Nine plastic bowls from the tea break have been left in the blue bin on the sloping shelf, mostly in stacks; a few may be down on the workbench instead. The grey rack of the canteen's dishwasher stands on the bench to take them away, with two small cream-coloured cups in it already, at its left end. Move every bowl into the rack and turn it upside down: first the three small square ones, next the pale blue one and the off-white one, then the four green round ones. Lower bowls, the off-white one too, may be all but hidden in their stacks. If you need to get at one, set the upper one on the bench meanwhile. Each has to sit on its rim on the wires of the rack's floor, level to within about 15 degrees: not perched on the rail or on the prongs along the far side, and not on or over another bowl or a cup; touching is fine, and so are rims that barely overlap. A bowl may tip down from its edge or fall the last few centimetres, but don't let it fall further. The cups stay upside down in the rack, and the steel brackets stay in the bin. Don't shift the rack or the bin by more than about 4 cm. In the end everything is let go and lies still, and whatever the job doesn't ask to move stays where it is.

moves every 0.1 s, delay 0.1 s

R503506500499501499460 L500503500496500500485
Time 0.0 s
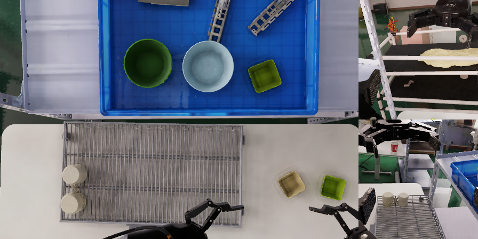C586 R546706205403510522521488597098e649702133 L528705206599505516516510402098e423709142

R506511501499501498460 L501507500493500500485
R513525501497502494460 L501515501485499500489
R518537501496503492460 L501522502478498500500
R525550501495504489469 L501532502469497500500
R529558500495505488482 L501538502462496500500e496491501
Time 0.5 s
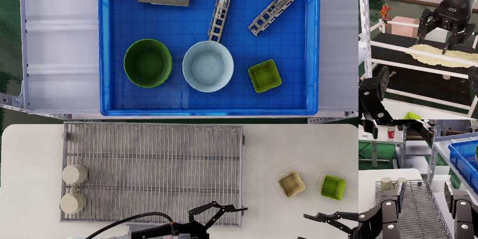C586 R552717206405520525524490597038e651700130 L529712206598509515517482403084e423708142

R532560500496505487495 L501542502460495501500e496491502
R533561502495506488500e506493488 L500542504459494501500
R534560503496506488500 L501542503459492501500
R534561501497506488500 L504543502459492501500
R534560500498505488500 L504543500459492501500
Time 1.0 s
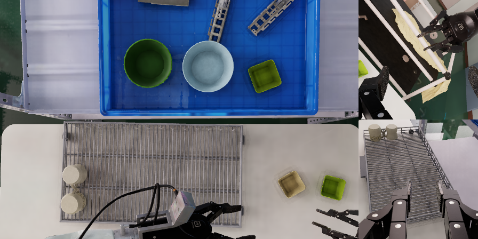C586 R568747206415541532531491595027e654698124 L530734205596523513527420446084e422706144

R535561498498505488500 L504543501459490501500
R535560498498504488500 L504543501460489502500
R534560497498503487500 L503544500460489503500
R533559498500503487500 L503543501460488503500
R533560498501502486500 L504543501461487503500
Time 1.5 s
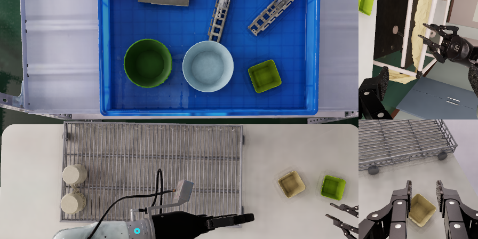C586 R586778205429560536535485593027e653700120 L531757204593537509534409524084e425707149

R533561497501501486500 L505544500462486504500
R533559498502501485500 L505544500461486505500
R533558497502501485500 L504541500465486505500
R532556497503500486500 L505537500468486505500
R525548497502500489500 L505530499474488504500
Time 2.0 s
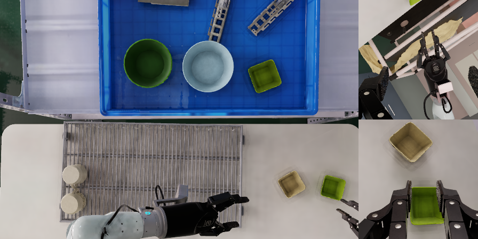C586 R603808205447575540531473591027e651705118 L532779203587550502524453585084e431708156

R518541496501500491500 L504525500480491504500
R507527500501500495500 L503516501487494503500
R500518500 L502510500493497502500
R498508501 L502504501497499501500
R499502501 L500502501
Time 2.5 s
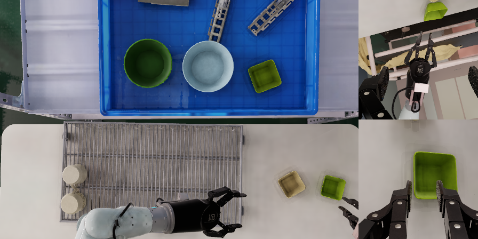C586 R609823204456580541528469591027e647712119 L533788203584555499515480597084e436709160

hold
hold
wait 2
R497506501
R494512503
R488523504
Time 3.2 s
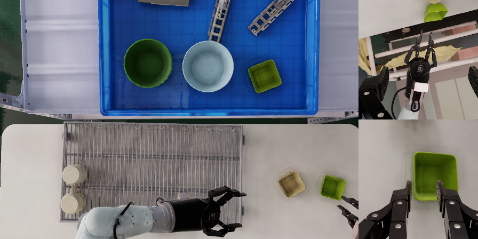C586 R608826205455580541528469591027e645714120 L533788203583555499515480597084e436709160

R485531507500499500500
R486526505
R489516503
R495507501499500500473
R498502500499500500473
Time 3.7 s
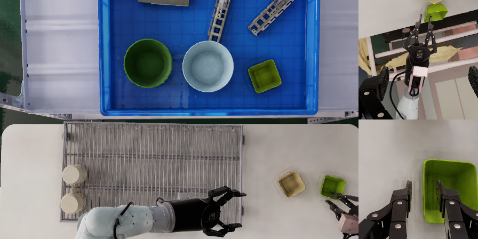C586 R603837207455580540527469591016e639720125 L533789203583555499515480597084e437709160

R500500501500500500484
hold
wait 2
R500496500
R500491500
R497482499500502502499
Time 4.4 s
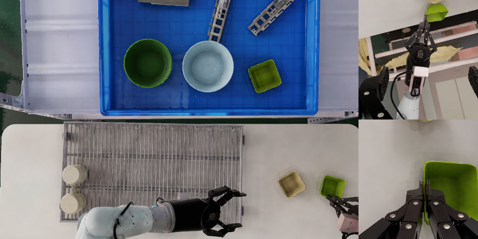C586 R602835207455580540527469591002e639720125 L533789203583555499515480597084e437709160

R493476497499504505499
R479470495496512516499
R468465494493520525499
R459463491490523532499
R457461493489524535499
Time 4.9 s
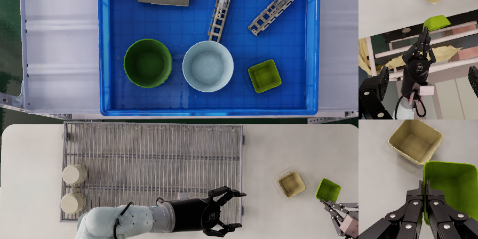C586 R590819205441566547557492582002e642719116 L533789203583555499515480597084e437709160

R453462494485523536499
R449463492483521537499
R450463496483520538499
R452466496482520538499
R457468499481518538499
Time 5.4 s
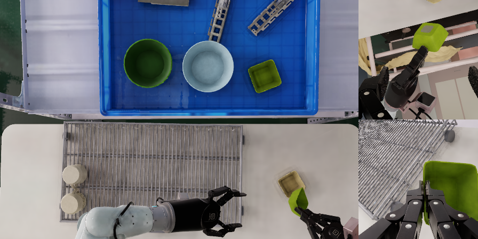C586 R564800203428536559567558547002e634727106 L533789203583555499515480597084e437709160

R458470498481516538499
R465474499484512532499
R469479497487508527499
R481486500492505518499
R487492499495503511499
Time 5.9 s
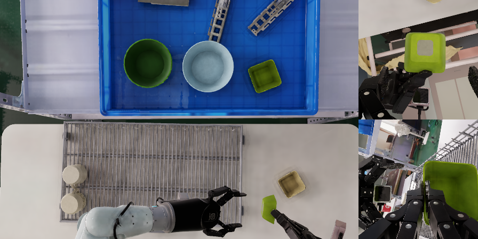C586 R548788202427513567533593518002e624735101 L533789203583555499515480597084e437709160

R496496501498502505499
R499498500
hold
hold
hold
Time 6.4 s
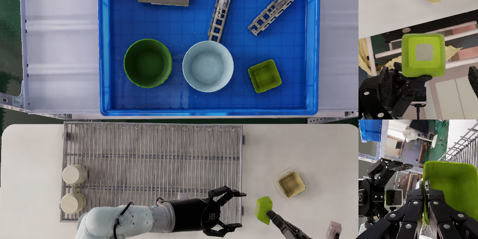C586 R546787202427510568527595515002e621736101 L533789203583555499515480597084e437709161

L504502500
L507505500
L516511499
L524516497
L527518496498501500500
L527516495
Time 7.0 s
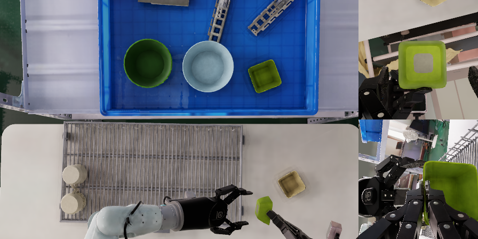C586 R546787202427510568527595515002e621736101 L540793203583556499515480597084e440712161

L520511497
L513508498
L505505499499500500460
L503503499500500500460
L501501499500500500460
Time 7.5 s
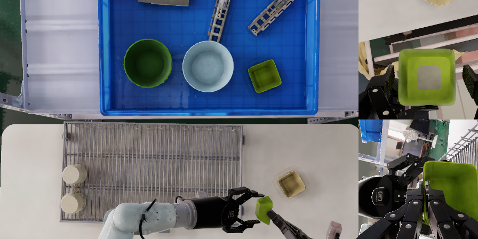C586 R546787202428510568527595515002e621736101 L547798202583555497515482597058e446715163

L501500499500500500460
L500500499500500500460
L500500499500500499460
R500500499500500500525
R500501499500500500525
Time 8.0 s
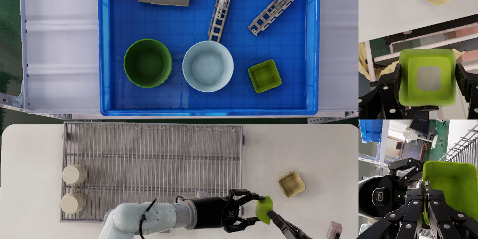C586 R546787202427510568527595515006e621736101 L547798202584555497515481597058e446715163

R501501500500500500519
R501501500500500500505
R503500499 L495500501
R506500497 L489499503
R513500494 L483500510505502504490
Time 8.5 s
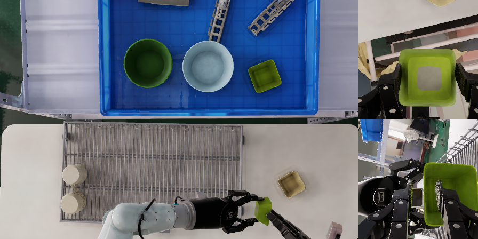C586 R547786202427510568526595515025e621736101 L545798202583555497516482597058e446714164

R519500490 L480500516510505508490
R522501488 L480503524518511513490
R521501489 L481507529523516517490
R521507497501500495500 L486506534527520520490
R519513504502499490500 L488506536529522521490
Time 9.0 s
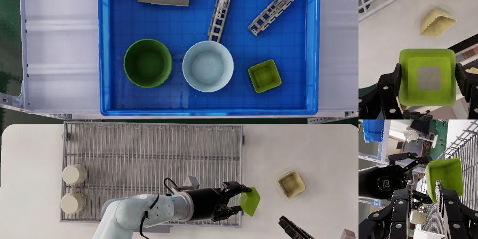C586 R556787197427510568528595515025e624734101 L535804210569573500539464585058e445707168

R520522512503496484500 L490505539528524520490
R521529516503494479500 L488507540526524521490
R525533520504493476500 L488507540526523522490
R527536520504492474500 L490506539526524522490
R528537521504493475500 L493508535524526522490
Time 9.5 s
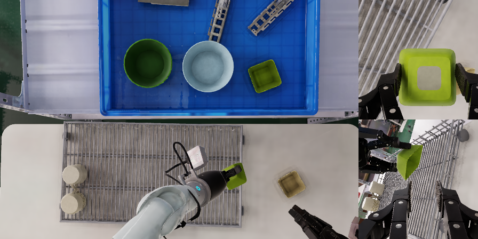C586 R566800204428531563555580524025e632729107 L524811230538591518582458538058e451698177

R528536521504493476500 L495510530523527522490
R525536519503491475500 L499512526521526522490
R524534520503490474500 L500515522519525521490
R521528516503490477500 L502519514514520517490e521531494
R519523512503490480500 L502522508510514513490e517536489
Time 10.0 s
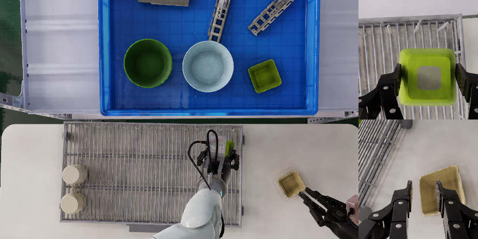C586 R579818214439558555579548538025e637724118 L519817248515588544598491485058e462699181

R513520510502492485500 L500531499504505506490
R508519509502495490500 L499535493
R502514505501497495500 L500526496
R499509501 L500518498e507517491
R499504501 L500509499e504512493
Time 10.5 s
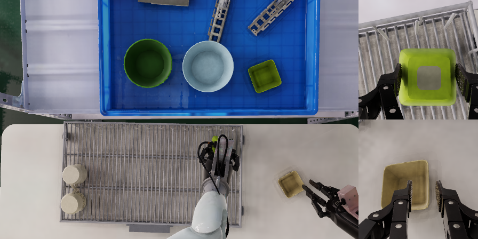C586 R583827218446567550583530548025e637723125 L519829249512586549597500476058e468711176

R500502499 L499505497
L498502499
L498500501
L498500501
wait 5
R498505503 L500500500500500500518
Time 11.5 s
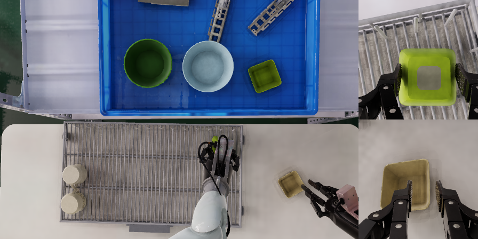C586 R583827218446568550582531548025e635724126 L519831249512586549597500477058e468713175

R495509505 L500501500500500500518
R490514507 L500501500500500500515
R489519509 L501501499500500500505
R490514508 L502500499
R492507506
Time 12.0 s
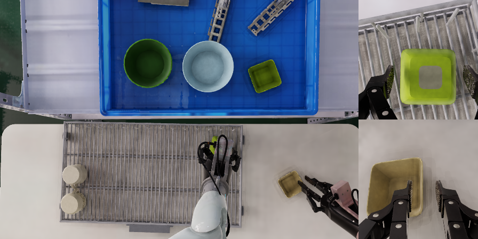C586 R581834221447568550583530548025e629727131 L519831249512586549597500477075e468714175

R496502503499501501474 Le499505496
R497500501499501501474 Le499505496
R498500500500500500485 L500502497
hold
hold
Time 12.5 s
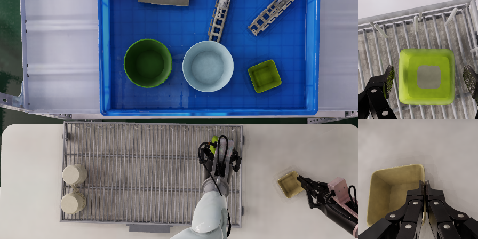C586 R579835222446568550583531547002e627728134 L519831248512586549597500477075e468715174

R501502499
R501502499
hold
hold
hold
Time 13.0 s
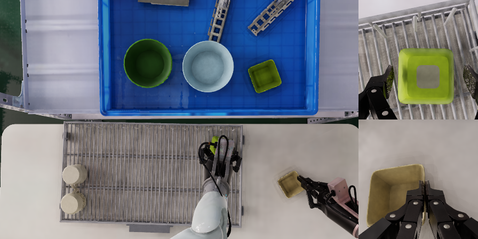C586 R579835222446568550583531547002e627728134 L519831248512586549597500477075e468715174

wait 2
R500499499 L500494500
R500498500 L501488500
R500495499 L501476502500501500500
R500491500 L501468502
R500486500 L504473501500514504500
R499483500500501501499 L508482497499526508500
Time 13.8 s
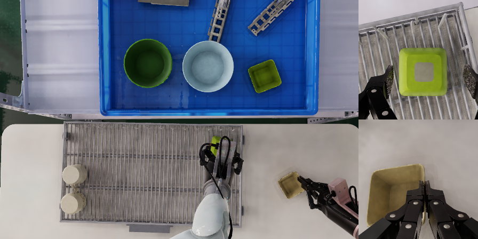C586 R579833222446568550583531546002e629727132 L520823246513587547596501471075e465710176

R497484496494506507499 L507485495500533508508e486477507
R495485492490511513499 L508483495501537507508e484477506
R493484490487514517499 L505485493502535504506
R492484489484516520499 L504483496504532502500
R492484489483517521499 L502483497506529500500
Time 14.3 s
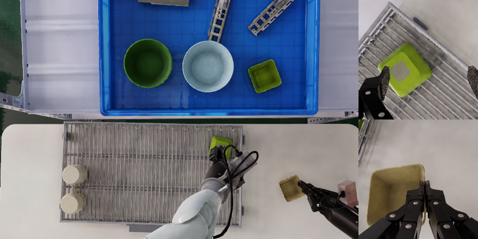C586 R577826218442565549581554524002e634724127 L527817239529590533556512418082e458699179

R492485487482518521499 L503484496507528499500
R491484486482517521499 L503487493508527498500
R491482486482516521499 L504488491509526497500
R491482484481516521499 L505491487510525496500e479515482
R491483483481515520499 L504494484510524495500e482519480
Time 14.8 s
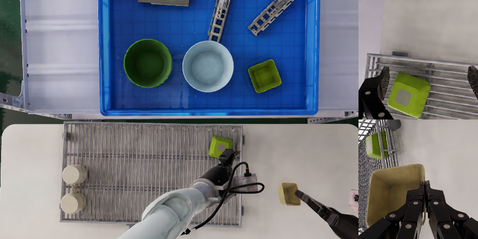C586 R573818211434557549554581477002e637723123 L532808234549584525504526404083e449697176

R489482483480515520499 L502498479511524495500
R489482484480515521499 L502498480512524495500
R491483485480514521499 L503498479514524494500
R491483485479514521499 L505498480516524493500
R492482487479514521499 L506499478518523492500
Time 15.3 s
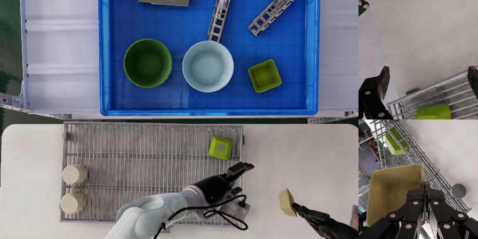C586 R568810202427548548505574433002e639722117 L538803224569570516460556428083e442708166

R491482486480514521499 L507497478519521491500
R492483486480513520499 L509497476521519490500
R492483486480512519499 L510496475522518489500
R493484489484510516499 L511495472523515488500
R493486489486508514499 L515493471524512486500
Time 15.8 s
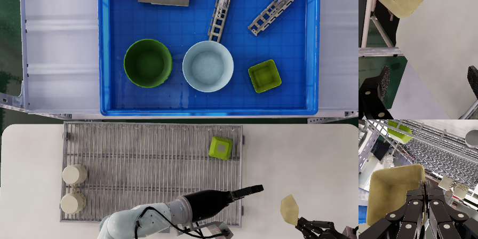C586 R565804196423540550468544416002e641721113 L542798215585551514453585475083e443720156

R494488492489506512499 L516494466525509487500
R496489495492505510499 L517493465526507488500
R497492497494503507499 L514494469523504490500
R497494498496502504499 L512496475519501493500
R498495501 L509497484513500496500
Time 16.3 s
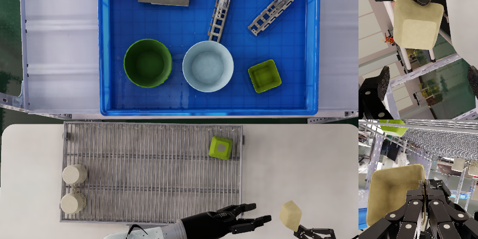C586 R563801192421536550455522414002e641721110 L549791201595523520472591531083e448732143

R500496502 L507499489507500497500
R500496503 L504498497503500498500
R500496503 L502501499
R500496503
R500497502 L501500502
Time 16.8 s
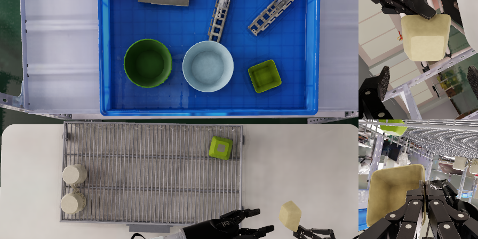C586 R563800192422536551454521414002e641720110 L550791197596519520474589537083e450735140

R500497501 L501500502
R500498501 L501500502
hold
hold
hold
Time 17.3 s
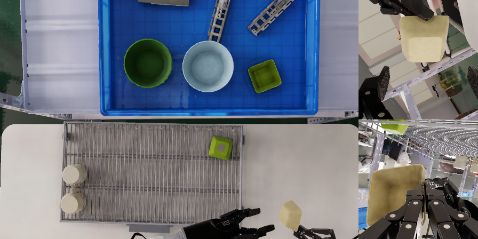C586 R563800192422535551454521414002e642720110 L550791198596519521474589537083e451735140

hold
L507501501
L514502502
L528504503
L539506502500501499500
L535503501
L524502502
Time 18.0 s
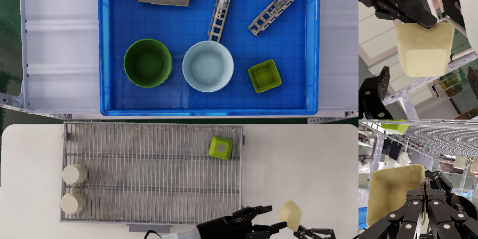C586 R563800192422535551454521414002e642720110 L561793199596519521475589537083e456737141

L510503502500500500460
L504502500500500500460
L501501499500500500460
L501500499500500500460
L501500499500500500460
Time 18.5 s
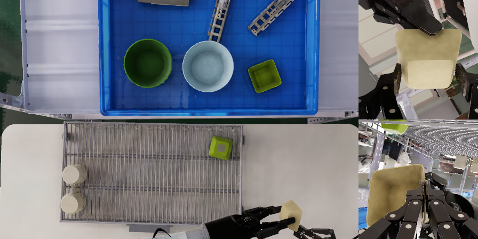C586 R563800192422535551454521414002e642720110 L565794200596518521475589537059e460738142

L501500499500501500460
hold
hold
hold
hold
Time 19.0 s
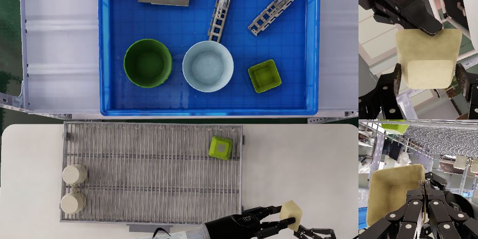C586 R563800192422535551454521414002e642720110 L565794200596518521475590537059e460738143

R500500500500500500525
R500500500500500500525
R500500500500500500519
R500500500500500500505 L498501501
R506500497 L495500502
R512499495 L492498503500499500490
